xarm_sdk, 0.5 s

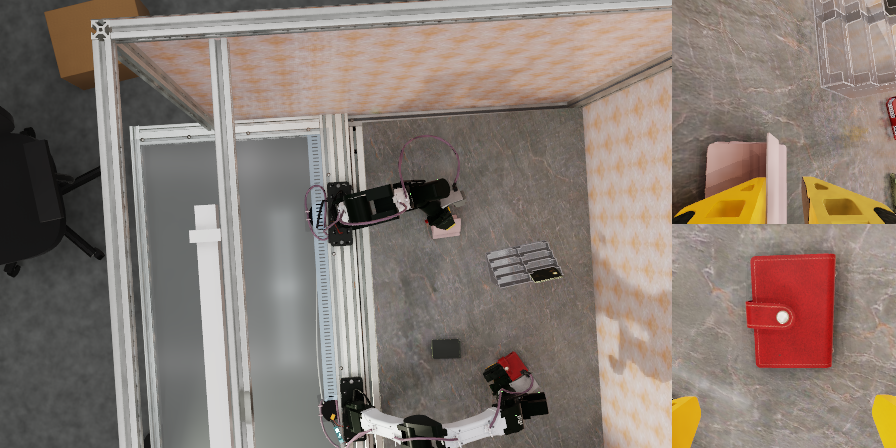R 454 -236 106, 21 12 -97, 51 -86 0, 92. L 338 258 44, 67 -53 -52, 6 -66 75, 18. Camera -54 286 2000, 2 -1 -100, 100 -7 2
right.set_servo_cartesian([453.5, -236.1, 106.0, -179.9, -13.8, 30.4])
right.set_gripper_position(838)
left.set_servo_cartesian([338.3, 258.3, 44.4, 125.1, -24.2, 35.7])
left.set_gripper_position(163)

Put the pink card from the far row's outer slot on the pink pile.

right.set_servo_cartesian([453.6, -236.4, 106.1, -180.0, -13.8, 30.4])
right.set_gripper_position(850)
left.set_servo_cartesian([333.5, 284.7, 64.6, 126.5, -22.6, 35.2])
left.set_gripper_position(165)
